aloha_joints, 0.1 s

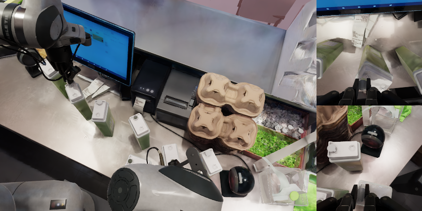R joints 107 -25 -38 -149 -40 108 140, 219 -23 231, 30 -33 -89, -74 -67 0, 17. L joints 27 -9 -2 -137 7 119 28, 379 507 231, -19 3 -98, -13 -99 0, 17. Camera 105 27 906, 41 18 -89, 41 -91 0
[0.472, -0.148, -0.042, -2.393, 0.114, 2.079, 0.492, 0.19, 1.870, -0.431, -0.666, -2.604, -0.692, 1.893, 2.450, 0.19]

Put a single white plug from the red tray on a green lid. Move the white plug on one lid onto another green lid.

[0.471, -0.158, -0.043, -2.398, 0.109, 2.073, 0.498, 0.00, 1.870, -0.431, -0.667, -2.604, -0.692, 1.893, 2.450, 0.00]
